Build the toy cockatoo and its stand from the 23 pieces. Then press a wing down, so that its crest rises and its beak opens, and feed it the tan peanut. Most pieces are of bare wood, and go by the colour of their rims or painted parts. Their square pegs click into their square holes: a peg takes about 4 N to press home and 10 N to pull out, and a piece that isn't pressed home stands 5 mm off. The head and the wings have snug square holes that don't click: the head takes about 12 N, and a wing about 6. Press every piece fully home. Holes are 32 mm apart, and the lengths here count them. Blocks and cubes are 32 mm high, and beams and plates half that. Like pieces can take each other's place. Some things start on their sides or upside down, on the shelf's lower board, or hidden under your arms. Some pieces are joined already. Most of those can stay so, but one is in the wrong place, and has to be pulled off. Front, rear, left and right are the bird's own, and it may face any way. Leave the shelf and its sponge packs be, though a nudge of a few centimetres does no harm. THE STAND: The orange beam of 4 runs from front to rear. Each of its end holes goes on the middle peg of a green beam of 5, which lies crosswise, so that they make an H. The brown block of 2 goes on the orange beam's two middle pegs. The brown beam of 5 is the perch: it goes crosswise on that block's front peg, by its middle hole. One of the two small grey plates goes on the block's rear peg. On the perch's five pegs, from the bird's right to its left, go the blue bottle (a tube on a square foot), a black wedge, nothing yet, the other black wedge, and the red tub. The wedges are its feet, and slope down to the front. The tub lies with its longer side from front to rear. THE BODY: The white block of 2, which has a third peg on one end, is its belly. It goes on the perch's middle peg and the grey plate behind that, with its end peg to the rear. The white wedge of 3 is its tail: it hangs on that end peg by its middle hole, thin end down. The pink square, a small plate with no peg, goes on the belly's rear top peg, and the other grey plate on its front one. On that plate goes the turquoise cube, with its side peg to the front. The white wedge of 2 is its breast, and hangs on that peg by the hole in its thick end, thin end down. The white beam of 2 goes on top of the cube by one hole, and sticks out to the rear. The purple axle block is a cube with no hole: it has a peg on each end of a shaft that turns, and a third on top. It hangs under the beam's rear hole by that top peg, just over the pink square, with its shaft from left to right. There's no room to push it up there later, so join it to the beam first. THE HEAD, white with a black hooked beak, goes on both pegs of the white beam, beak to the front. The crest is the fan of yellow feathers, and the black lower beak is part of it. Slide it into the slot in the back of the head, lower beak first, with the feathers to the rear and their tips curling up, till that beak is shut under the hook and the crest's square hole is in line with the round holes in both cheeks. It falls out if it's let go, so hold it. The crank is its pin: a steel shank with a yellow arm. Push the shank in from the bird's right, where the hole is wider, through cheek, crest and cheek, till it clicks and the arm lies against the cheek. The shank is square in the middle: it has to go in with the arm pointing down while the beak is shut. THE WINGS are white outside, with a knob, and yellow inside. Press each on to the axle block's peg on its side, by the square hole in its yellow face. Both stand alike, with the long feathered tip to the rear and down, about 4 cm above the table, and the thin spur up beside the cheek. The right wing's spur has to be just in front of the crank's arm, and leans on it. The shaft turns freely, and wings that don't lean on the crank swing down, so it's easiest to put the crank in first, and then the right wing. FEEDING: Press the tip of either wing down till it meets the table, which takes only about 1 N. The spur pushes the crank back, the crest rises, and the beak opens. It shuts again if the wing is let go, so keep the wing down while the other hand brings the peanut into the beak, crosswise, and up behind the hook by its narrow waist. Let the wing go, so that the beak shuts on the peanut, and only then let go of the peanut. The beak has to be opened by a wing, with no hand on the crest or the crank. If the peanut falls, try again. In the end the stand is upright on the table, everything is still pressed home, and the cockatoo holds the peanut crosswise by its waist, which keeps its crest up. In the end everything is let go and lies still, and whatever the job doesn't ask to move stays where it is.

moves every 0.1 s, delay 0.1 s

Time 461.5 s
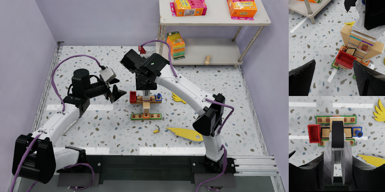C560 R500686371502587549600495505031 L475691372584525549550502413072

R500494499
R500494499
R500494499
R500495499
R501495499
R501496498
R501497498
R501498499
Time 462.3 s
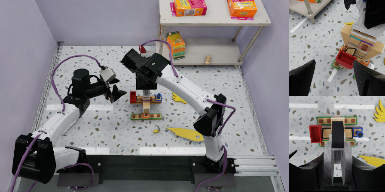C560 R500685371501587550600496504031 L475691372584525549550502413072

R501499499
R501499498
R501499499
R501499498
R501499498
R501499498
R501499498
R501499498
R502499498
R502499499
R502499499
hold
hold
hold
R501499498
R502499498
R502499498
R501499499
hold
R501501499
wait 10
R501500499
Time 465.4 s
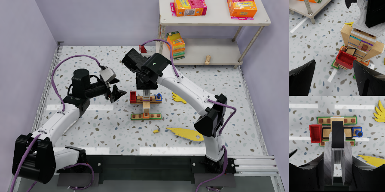C560 R500685371501587550600496504031 L475691372584525549550502413072

hold
R500500500
R500501500
hold
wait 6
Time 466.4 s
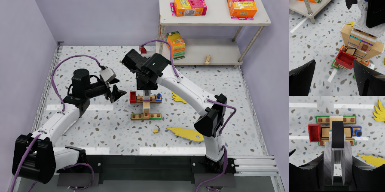C560 R501685370501587550600496504031 L475691372584525549550502413072

R498499501
R498499501
R499499501
R498499501
R499499501
R498499501
R498499501
R499499501
R499499501
R498499501
R498499501
hold
R499499501
R498499501
R498499501
R499499501
R498499501
R498499501
R498499501
R498498501
R497498501
R498498501
R498498501
R498498501
R498499501
R498499501
R498499501
R498499501
R498499501
R498499501
R498499501
R498499501
R498499501
R498499501
R498499501
R499499501
R499499501
hold
R499501501500500500490
R498503501499500499490
R499504500
R499506500498500498490
R500511499497500497490
R500512498497500496490
R500512498497500496490
R501512498497500496490
R501512499497500496490
R501512499496500496490
R501512498496500496490
R501512498497500496490
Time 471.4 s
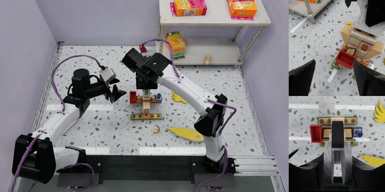C560 R500684371500586550600497504031 L475691372584525549550502413072

R501514498496500496490
R501514498496500496490
R502514498496500496490
R501514497496500496490
R501514497496500496490
R501514498496500496490
R501514498496500496490
R501514497496500496490
R501514497496500496490
R501514497496500496490
R501514497496500496490
R501514498496500496490
R502513498496500496490
R502511498497500496490
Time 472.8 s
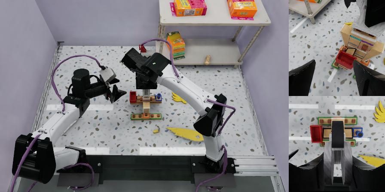C560 R500685371501587550600496504031 L475691372584525549550502413072

R502508497498499498490
R502506497
R502506498
R501504498
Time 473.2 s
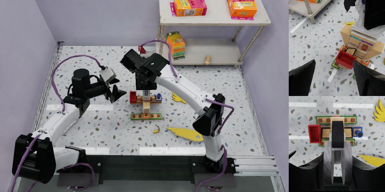C560 R500686371502587549600495505031 L475691372584525549550502413072

R501504498
R503519495495500496490
R505532491492499493490
R505537490491499492490
R506539489491499491490
R506535489492499491490
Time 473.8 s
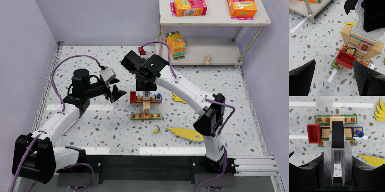C560 R500688371502587548600495505031 L475691372584525549550502413072

R508533489492499493490
R510532490491500494490
R509533492489500493490
R507533491486500491490
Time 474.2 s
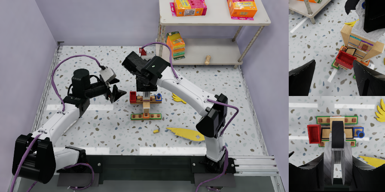C560 R500688370501587550600497505031 L475691372584525549550502413072

R506533490487499489490
R505533489488499487490
R504525492492499491490
R503517495495500495490
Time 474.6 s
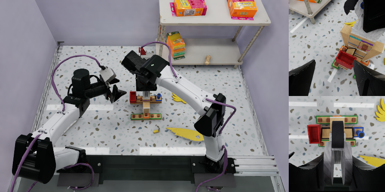C560 R500688371502588548600496505031 L475691372584525549550502413072

R504508499499500498490
R502500502502501501490
hold
hold
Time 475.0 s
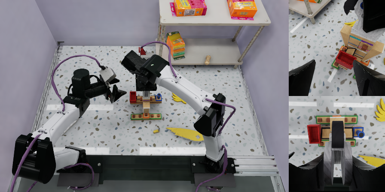C560 R500688371502588548600496505031 L475691372584525549550502413072

hold
hold
hold
hold
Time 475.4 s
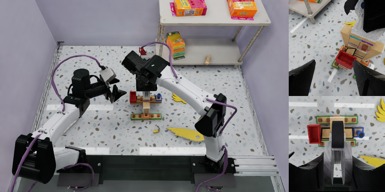C560 R500688371501587549600496505031 L475691372584525549550502413072

hold
hold
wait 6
R501501501500500500540
R500501501500500500540
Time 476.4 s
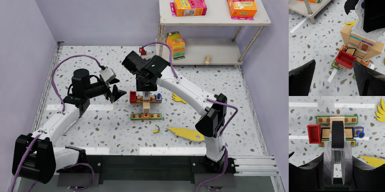C560 R500688371501587549600496504031 L475691372584525549550502413072

R500501501500500500538
R500498498499499500505
R500499496
R500499495
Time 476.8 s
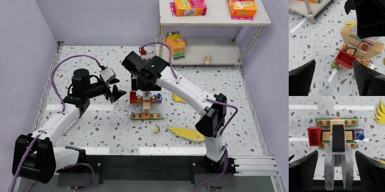C560 R500689372502586551600496504070 L475691372584525549550502413072

R500499495
R500499495
R500498495
R500495480
R501491466
R503490463
R506484453
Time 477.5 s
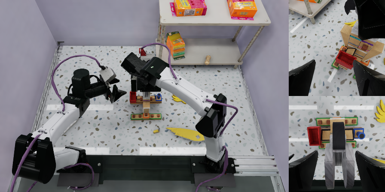C560 R500689369502586551600495503070 L475691372584525549550502413072

R509479451
R512481457
R526475458
R539469459497500498500
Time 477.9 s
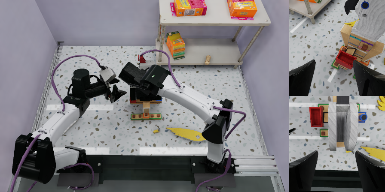C560 R500685358500586551600497505070 L475691372584525549550502413072

R551469469496499496500
R555470478495497495500
R556477485494495493500
R555490497491491490500
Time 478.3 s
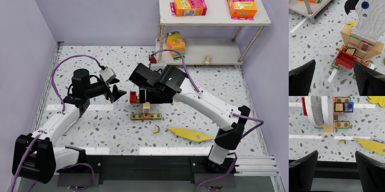C560 R510675351499586552600498505070 L475691372584525549550502413072

R553499505489488489500
R549503508487485489500
R533504501488485492500
R527506502488483494500
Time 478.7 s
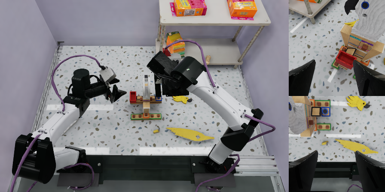C560 R526673357506587548599490507070 L475691372584525549550502413072

R526509504487481495500
R530511511487479495500
R522507509489483498500
R518509511490481499500
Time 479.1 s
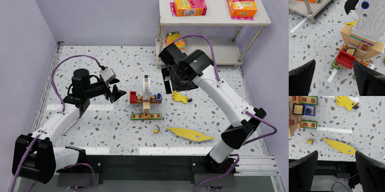C560 R537676362508591541597483517070 L475691372584525549550502413072

R515512513490479500500
R519518518488477499500
R514516514490482500500
R512520516489480500500
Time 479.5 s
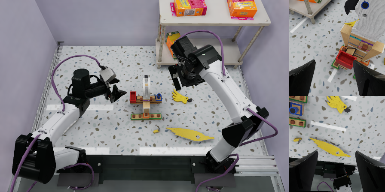C560 R545678368507593537594481530070 L475691372584525549550502413072

R510523516489478501500
R514525520488476502500
R519530523488476503500
R518532523489475504500
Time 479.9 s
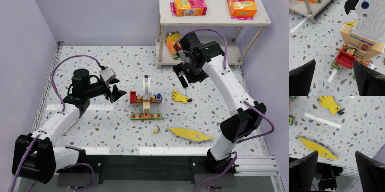C560 R552684374506595530588481544070 L475691372584525549550502413072

R514532520490474505500
R510534518492473507500
R508537518493472508500
R505536515494474509500
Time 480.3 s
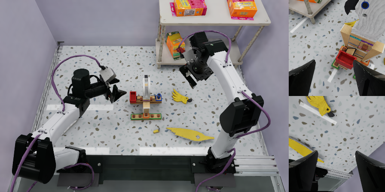C560 R561693380502597523579484559070 L475691372584525549550502413072

R498540512495475509500
R492544509496476510500
R487547505497477511500
R481548503498480511500
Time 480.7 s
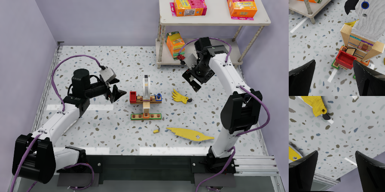C560 R565705383496598518567489573070 L475691372584525549550502413072

R476545501499484511500
R476534501500488510500
R474528501500492509500
R473523501500493509500
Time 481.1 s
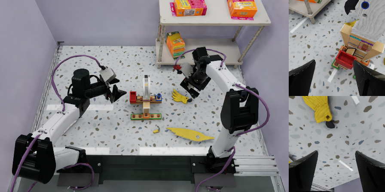C560 R564718382492598516559492580070 L475691372584525549550502413072

R472522498499494508500
R474521495498495508500
R477518495497496508500
R479516495497497508500
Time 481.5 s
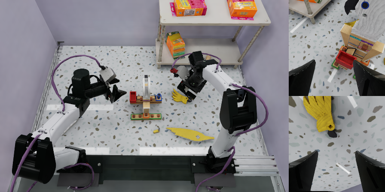C560 R561723382491598518556490582070 L475691372584525549550502413072

R480513495497497508500
R480513494496497508500
R480513493496497507500
R481512493496497507500
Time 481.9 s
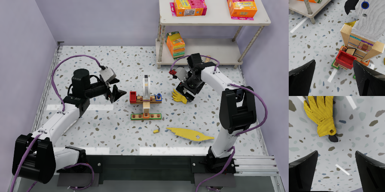C560 R560726382490598520556489582070 L475691372584525549550502413072

R482512492495497507500
R483510493495498507500
R484508493495498507500
R484507493495498507500
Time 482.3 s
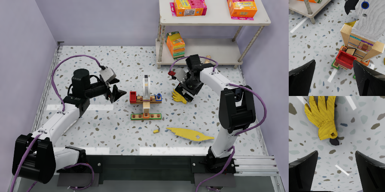C560 R559728382490597520556489582070 L475691372584525549550502413072

R484506492495497507500
R485506492495497507500
R485506491495497507500
R485506491494497507500
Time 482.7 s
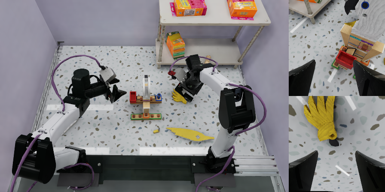C560 R559728383490597520556489582070 L475691372584525549550502413072

R485506491494497507500
R485505491495497507500
R485505491495497507500
R485505492495497507500
R485504492495497507500
R485504492495497507500
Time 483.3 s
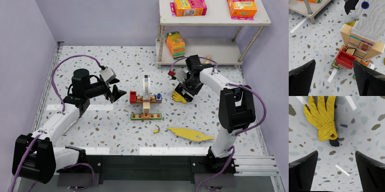C560 R559728382490597520556489582070 L475691372584525549550502413072

R485504492495497507500
R484504492495497507500
R484504492495497507500
R486504492495497506500
R487503493495498506500
R488503493495498505500
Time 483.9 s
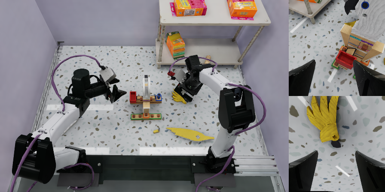C560 R558729382489597519556490582070 L475691372584525549550502413072

R489503493496498505500
R489502493496498505500
R489502494496498505500
R489502494496498505500
R489501494496498505500
R489502493496498505500
R489501494496498505500
R486508495496497506500
R484513496496497506500
R483515496496497506500
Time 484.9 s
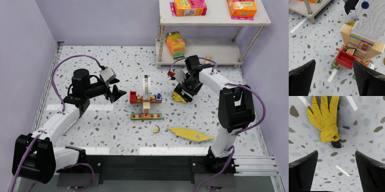C560 R558729382488597519556491582070 L475691372584525549550502413072

R484516496496497506500
R485515495496497506500
R486513496497498506500
R487512496497498506500
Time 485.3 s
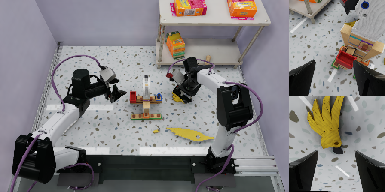C560 R556733382488598518555491583070 L475691372584525549550502413072

R487512496497498506500
R487512496497498506500
R487513496497498506500
R487511495497498505500
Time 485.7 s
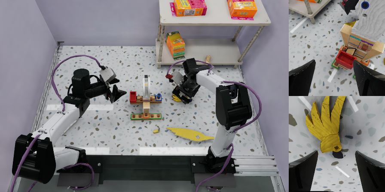C560 R556736383488598518555491583070 L475691372584525549550502413072

R487508495497498505500
R487505495497498505500
R489504495497498505500
R490504494496498505500
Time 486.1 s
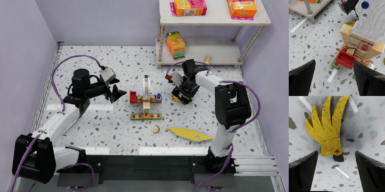C560 R555737383487597519555491583070 L475691372584525549550502413072

R490504494496498505500
R490504494496498505500
R490504494496498505500
R490504494496498505500
R490503494496498505500
R491503494496499505500
R493501495497499504500
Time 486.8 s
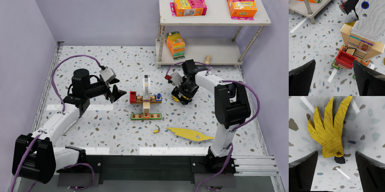C560 R555738383486597517554493584070 L475691372584525549550502413072

R494499496498499503500
R495499497
R496499497
R496499497
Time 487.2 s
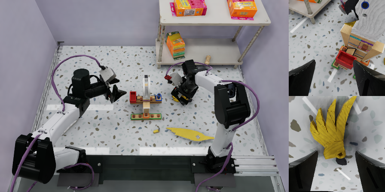C560 R554738382484597517554495584070 L475691372584525549550502413072

R496499497
R496499497
R496499497
R497499497
R498499497
R499499498
hold
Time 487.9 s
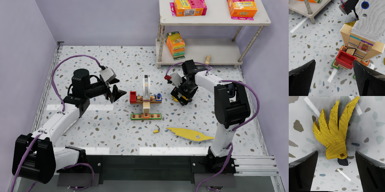C560 R553738382483597516554496584070 L475691372584525549550502413072

hold
R499499500500500500460
R499499500500500500460
R499499500500500500460
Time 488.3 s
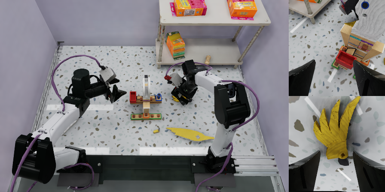C560 R553738381482597515554497584051 L475691372584525549550502413072

R500499500500500500460
R500499501500500500460
R500499501500500500460
hold
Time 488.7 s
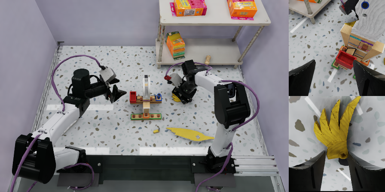C560 R553738381482597515554497584041 L475691372584525549550502413072

hold
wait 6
R500489500 L504489507496500494500
R500479500 L509479514492500488500
R493468507504504503490 L513469520488501483500
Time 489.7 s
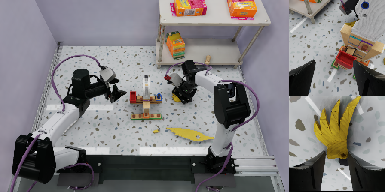C560 R553738381483598514554498584041 L475691372584525548550500413072

R486461515508509507490 L515460525487502479500
R478464522511513512490 L514456525486503477500
R473467527514516515490 L513456523485504477500
R469472531516518518490 L513457520484506477500
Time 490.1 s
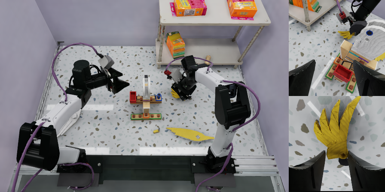C560 R550732384480596518560498580041 L479683379587517546548480415072

R466474536517519520490 L512458519484507478500
R465473538518518522490 L510460518483508479500
R464471537518518523490 L509462518483509480500
R464469535517517524490 L507465517482510481500
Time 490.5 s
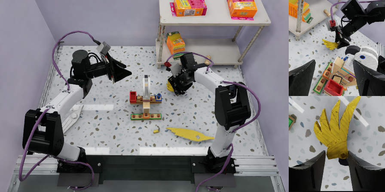C560 R542728392470590531573501569041 L482673386592506540539458418072

R464467533517516525490 L505467516481510482500
R463463532516515527490 L503469514481511483500
R463460532517514528490 L502471513480512484500
R463455531516513529490 L501473513480513486500
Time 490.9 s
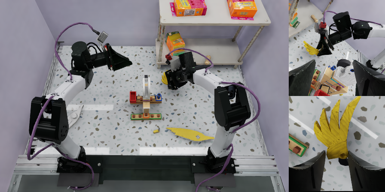C560 R533725399460581543581510557041 L484666392595497532523438425072

R463451529516512529490 L500477513480513487500
R464447526516510530490 L500481511481512489500
R464444524516509531490 L500484509482511491500
R466441520515508531490 L502486507485510493500
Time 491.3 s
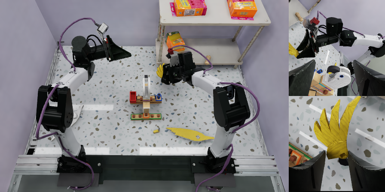C560 R524719405449567554584525548041 L484661396597491522507423437072

R467438518515507532490 L504487508487509495500
R468434515515505532490 L509489507491506496500
R470432511515503532490 L514492507493504497500
R471428507515502532490 L515494505495502498500
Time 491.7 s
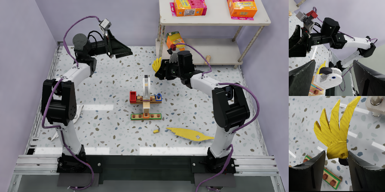C560 R516711409439551561579544543041 L485658398598489515498416446072

R472426503514501533490 L516495505497501499500
R474423499514499533490 L514497505
R475421495514498534490 L511499507497499499500
R478420490513496534490 L508501509497498499500
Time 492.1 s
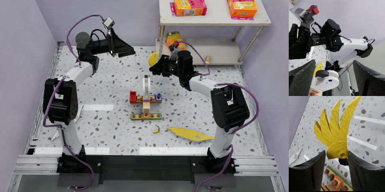C560 R509700410430532563566561543041 L488657398599488512496415447072

R480419485513495534490 L506501509498498499500
R483418480512493533490 L505501509498497499500
R490430483512495525490 L505500509498497499500
R492432480512494524490 L505500509498497499500
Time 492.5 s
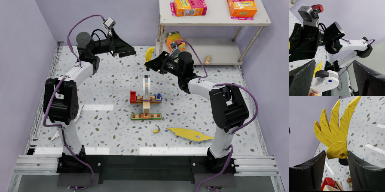C560 R503688408422512561547576545041 L488657398599488512496415448072

R497442483512496519490 L505500509498497499500
R497443479512495519490 L505500509498497499500
R497445477511494519490 L505500509499497499500
R499449479511495517490 L505500509499497499500
